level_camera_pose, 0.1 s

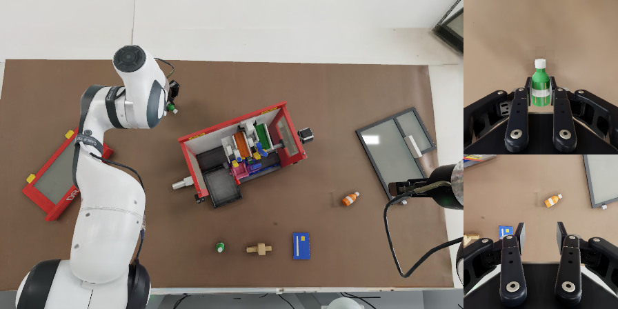R 381 548 8, 0 100 0, 100 0 6, 40. L -203 851 296, 1 100 4, -66 4 -75, 26. Camera 890, 2 99 14, 100 -2 0
R595637252500600500600500506040 L449713324501600504434504425026

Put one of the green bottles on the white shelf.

L453694320508600505442509419000
